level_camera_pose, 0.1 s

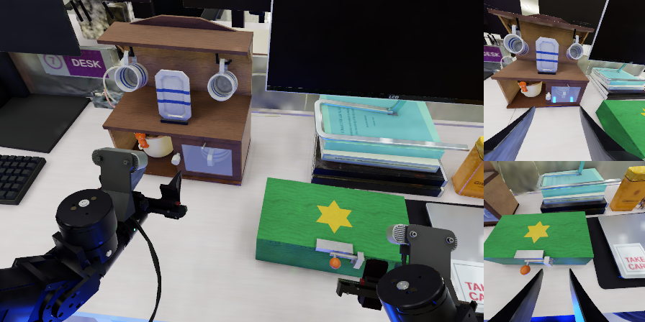R 218 479 230, 8 57 82, 98 8 -16, 36. L -145 440 385, 30 15 94, 95 -13 -29, 72. Camera 607, 0 72 69, 100 0 0
R554620308508557582598508484036 L464610346530515594595487471072

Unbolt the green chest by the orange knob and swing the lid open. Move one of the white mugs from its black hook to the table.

R548620307510566575598506482036 L468606353527512596596490474072
